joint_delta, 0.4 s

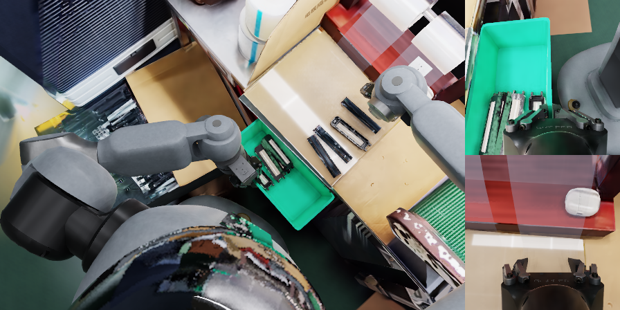R joints 8 58 -73 86 144 -8 65, 557 -155 38, 31 -10 -95, -30 -96 0, 70. L joints 70 -55 12 -115 40 25 68, 219 17 -45, -1 -43 -90, -94 32 -14, 7. Camera 82 20 998, 17 10 -98, 50 -87 0

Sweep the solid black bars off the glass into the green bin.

R494504497494492502492499 L501499499500501499501493
